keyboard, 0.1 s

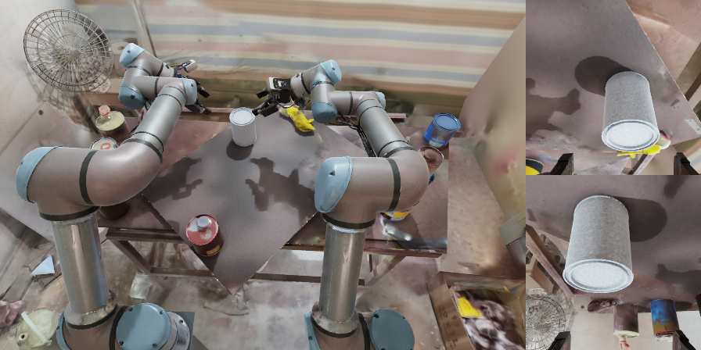R -7 792 868, -80 59 14, -17 1 -99, 87. L -177 797 869, 70 71 10, -15 1 99, 87. Camera 1061, 2 82 57, 100 -3 0

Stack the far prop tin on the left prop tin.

R> d2 f2 w2 L> d2 f2 w2
